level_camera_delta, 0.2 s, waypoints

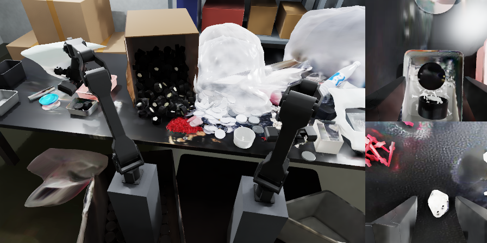R 410 701 663, 1 99 12, 100 -1 1, 36. L -493 601 910, -42 90 9, 18 -1 98, 53. Camera 714, 0 65 76, 100 0 0

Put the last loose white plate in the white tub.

R501500500501500500499 L500499500500500500502
